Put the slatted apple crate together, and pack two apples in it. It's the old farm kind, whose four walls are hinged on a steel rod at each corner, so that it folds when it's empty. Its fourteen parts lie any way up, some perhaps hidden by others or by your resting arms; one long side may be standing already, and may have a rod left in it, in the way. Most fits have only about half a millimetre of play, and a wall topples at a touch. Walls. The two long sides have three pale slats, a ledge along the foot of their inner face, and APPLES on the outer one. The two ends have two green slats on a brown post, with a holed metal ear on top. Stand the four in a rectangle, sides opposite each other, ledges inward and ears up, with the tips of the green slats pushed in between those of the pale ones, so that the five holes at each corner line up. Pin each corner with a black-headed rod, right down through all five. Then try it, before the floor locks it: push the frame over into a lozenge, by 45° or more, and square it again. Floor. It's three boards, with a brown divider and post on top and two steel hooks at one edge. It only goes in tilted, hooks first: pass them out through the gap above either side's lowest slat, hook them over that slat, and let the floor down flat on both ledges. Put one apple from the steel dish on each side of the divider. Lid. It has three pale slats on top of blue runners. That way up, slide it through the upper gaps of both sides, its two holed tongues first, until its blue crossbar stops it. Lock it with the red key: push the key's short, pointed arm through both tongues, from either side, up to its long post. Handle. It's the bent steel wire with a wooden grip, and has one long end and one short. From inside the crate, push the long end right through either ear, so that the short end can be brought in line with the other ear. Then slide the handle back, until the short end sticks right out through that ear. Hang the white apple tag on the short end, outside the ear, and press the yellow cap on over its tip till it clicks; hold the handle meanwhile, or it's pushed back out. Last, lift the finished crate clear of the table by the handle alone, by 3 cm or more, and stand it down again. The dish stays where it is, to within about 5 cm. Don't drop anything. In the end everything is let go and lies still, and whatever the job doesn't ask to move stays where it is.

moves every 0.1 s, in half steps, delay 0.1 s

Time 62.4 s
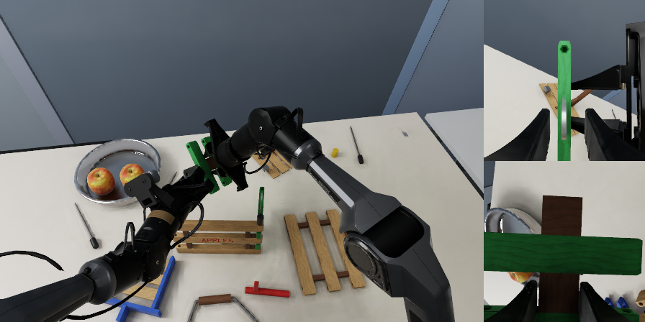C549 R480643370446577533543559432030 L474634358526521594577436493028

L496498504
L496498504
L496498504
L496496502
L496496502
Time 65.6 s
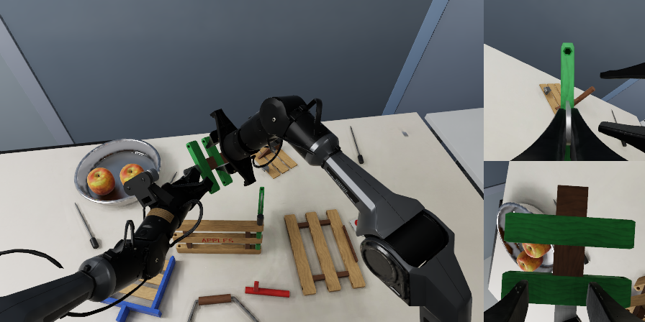C549 R483634367445576535542562433044 L473634359526521594576436494003

R508516497
R506514497
R506514499
R506512499
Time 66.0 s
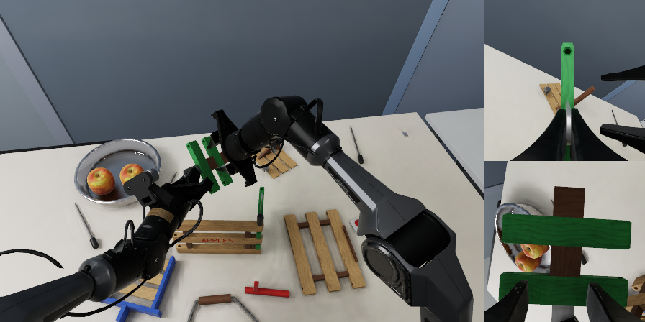C549 R484634367445576535542561433044 L473634359526521594576436494003

R504508498
R502506500
hold
hold
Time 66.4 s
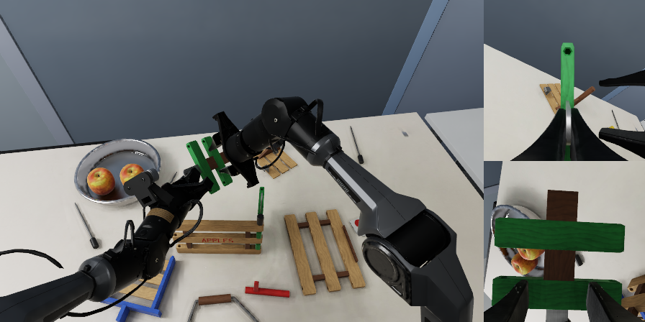C549 R485635367446577534543560432044 L473634359526521594576436494003

hold
L475486509505498509498
L452472517510494517498
L422450527515492528498
L406436533518492536498
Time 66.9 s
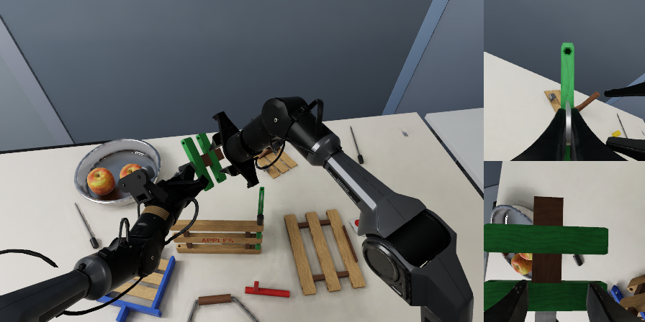C549 R485635367446577534543560432044 L469632360523520595580440493003

L409434538513496542498
L419434539511500546498
L447458536499506544498
L470478535487510543498
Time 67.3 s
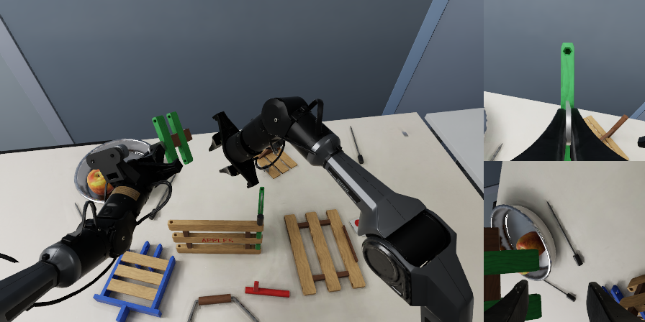C549 R485635367446577534543560432044 L454622367517516597591460491003

L493508527474512537498
L506532519466512532498
L513556508459510527498
L516572500453508525498
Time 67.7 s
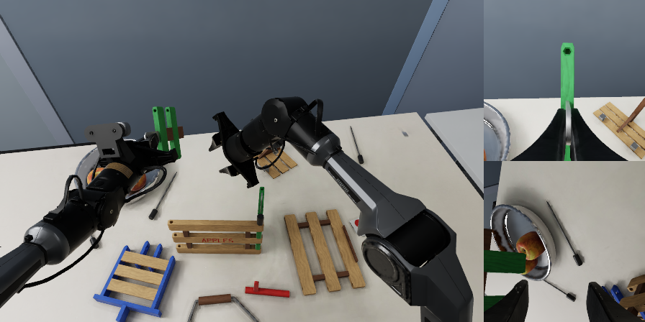C549 R485636367446577534543560432044 L452621371519530594597478488003

L515576490451506523498
L512574481451504521498
L514572469452502519498
L513570461450502518498
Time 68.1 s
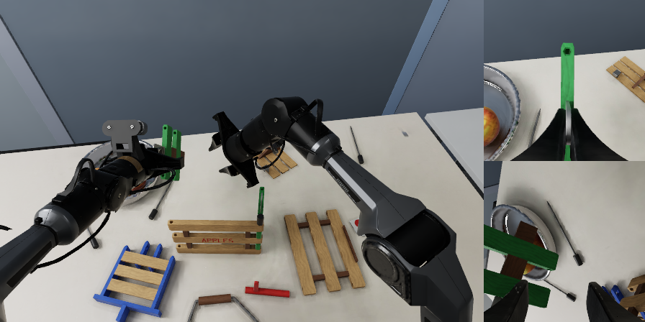C549 R485635367446577534543560432044 L454632370517554582599488488003

L511568453450500518498
L508564447450500518498
L507556442454500517498
L504548446458498513498
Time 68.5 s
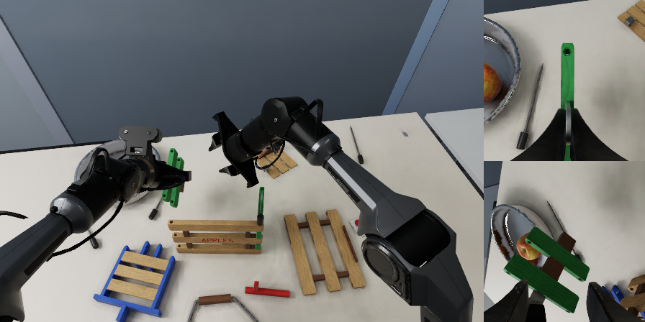C549 R485635367446577534543560432044 L455641363511575566599495489003

L503536456467498510498
L502528462473498507498
L502524466477498505498
L502522468479498506498
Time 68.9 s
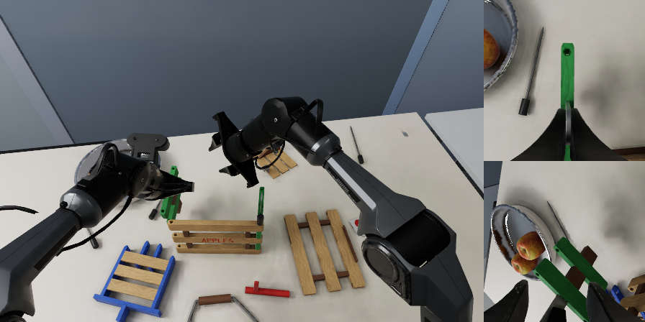C549 R485635367446577534543560432044 L456646356507585553599499489003

L503518474483498504498
L503516476483498504498
L503514478484498502498
L503516476483498504498
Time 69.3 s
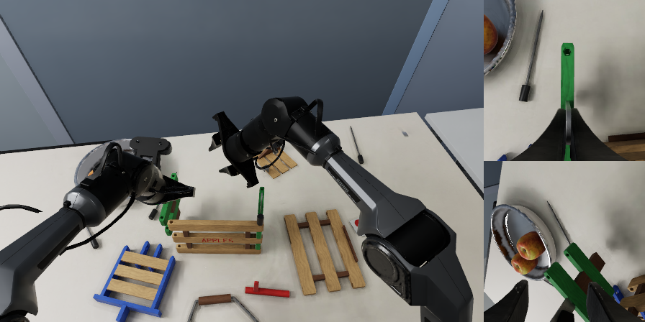C549 R485635367446577534543560432044 L456647353505588547599501489003

L503516474483498504498
L503514476486498502498
L504512482488498501498
L503510488490498501498
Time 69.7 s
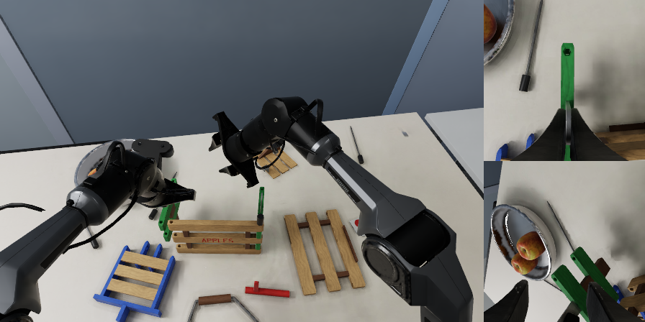C549 R485635367446577534543560432044 L456648351503590544599502488003

L503508490492498499498
L503508490492498499498
L503510488492498499498
L501508490494498499498
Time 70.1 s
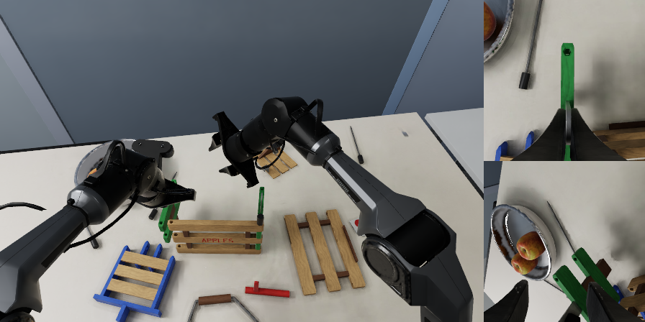C549 R485635367446577534543560432044 L456648351503591542599502489003

L501504494
hold
hold
hold
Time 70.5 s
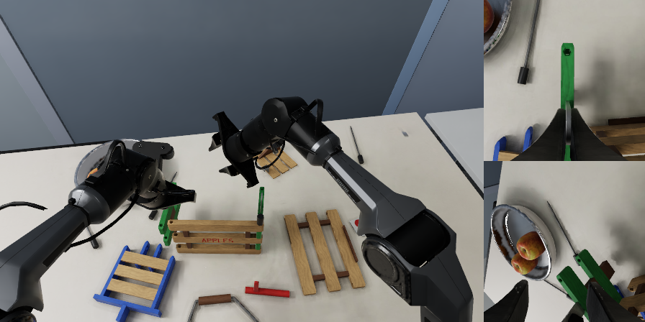C549 R485635367446577534543560432044 L456649350503591540599502489003

hold
L502512500
L504524500
L504524500
L502522502
L504514502
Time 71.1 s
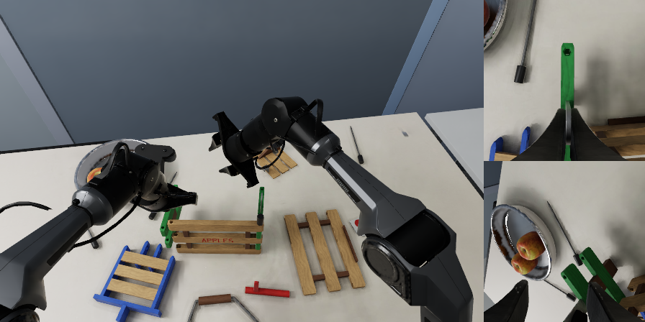C549 R485635367446577534543560432044 L457651349503592540599501489003

L506510503
L508508501
L510506501
L510504503
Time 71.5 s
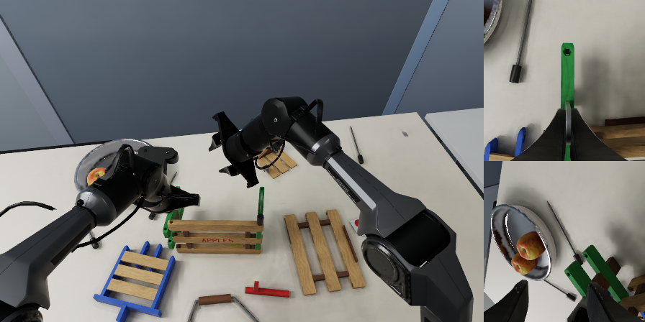C549 R485635367446577534543560432044 L458652349504592539599501489003

L508502503
L512502503
L514502504
L516502504
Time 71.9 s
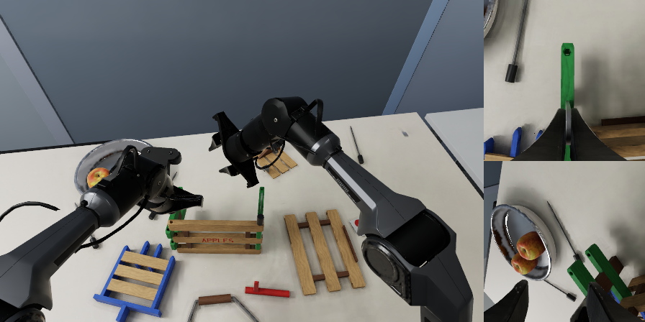C549 R485635367446577534543560432044 L460652349503592540599501489003

L520500502
L516500502
L508500501
hold
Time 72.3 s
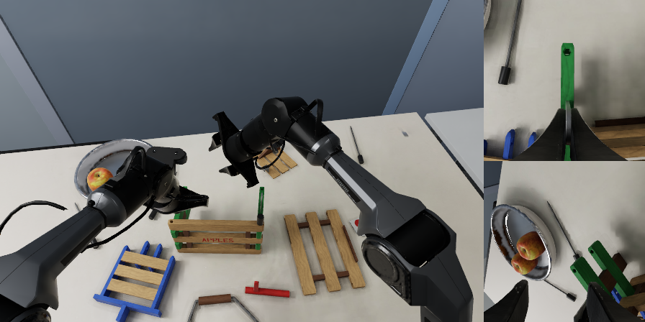C549 R485635367446577534543560432044 L462652349504592540599501489003

hold
hold
hold
hold
hold
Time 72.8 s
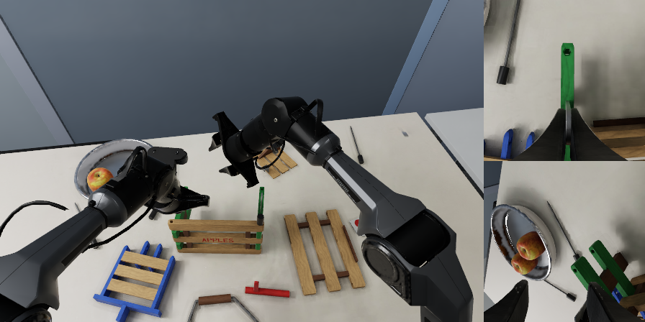C549 R485635367446577534543560432044 L463652349504591540599501489003

L498500504500498500498
L495500505
L495500505
L496500504
